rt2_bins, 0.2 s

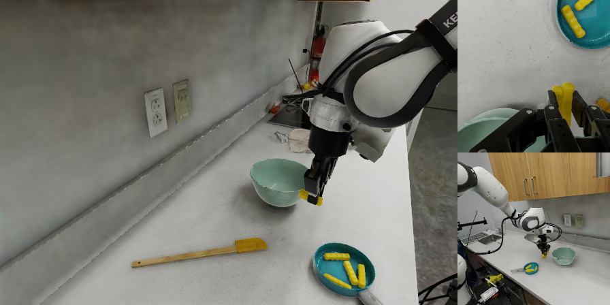R 531 45 114, 3 2 -100, -4 100 2, 21. Camera 367 553 482, 55 -69 -47, -78 -63 1

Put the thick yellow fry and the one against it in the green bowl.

0 147 116 130 128 128 114 255
